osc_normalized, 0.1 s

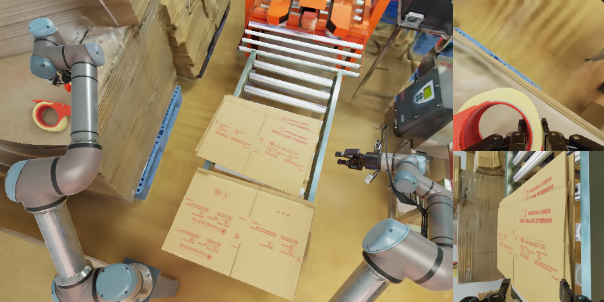R 760 -259 951, 3 88 -47, -2 -46 -89, 61. L 629 862 1154, 0 0 -100, -75 -66 0, 20. Camera 83 41 2126, 42 14 -90, 32 -95 0

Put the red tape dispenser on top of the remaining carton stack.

[0.000, 0.000, 0.000, 0.000, 0.000, 0.000, -0.36, 0.015, -0.035, 0.000, 0.000, 0.000, 0.000, 1.00]
